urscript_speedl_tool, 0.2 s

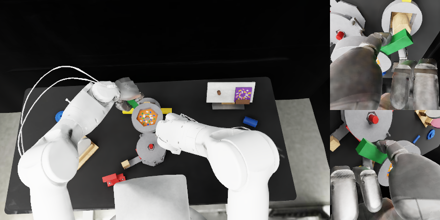R -27 1060 379, -35 92 -18, -67 -38 -64, 22, tips -53 -77 196, -50 -107 196, -30 -76 98, -10 -80 91, 9 -86 81. L -146 1060 506, 0 100 7, 62 -6 78, 20, tips -44 81 191, -44 110 192, -25 80 97, -5 82 92, 13 87 82. Camera 1240, -1 91 41, 100 2 0

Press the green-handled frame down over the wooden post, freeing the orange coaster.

speedl(in_tool([-0.027, -0.051, 0.007, -0.02, 0.10, -0.25]), a=5) # right
rq_move(255) # right
set_thumb([0.000, 0.000, 0.000]) # right
set_index([0.000, 0.000, 0.000]) # right
set_middle([0.000, 0.000, 0.000]) # right
set_ring([0.000, 0.000, 0.000]) # right
set_little([0.000, 0.000, 0.000]) # right
speedl(in_tool([0.025, 0.002, 0.027, 0.02, 0.02, -0.26]), a=5) # left
rq_move(255) # left
set_thumb([0.000, 0.000, 0.000]) # left
set_index([0.000, 0.000, 0.000]) # left
set_middle([0.000, 0.000, 0.000]) # left
set_ring([0.000, 0.000, 0.000]) # left
set_little([0.000, 0.000, 0.000]) # left
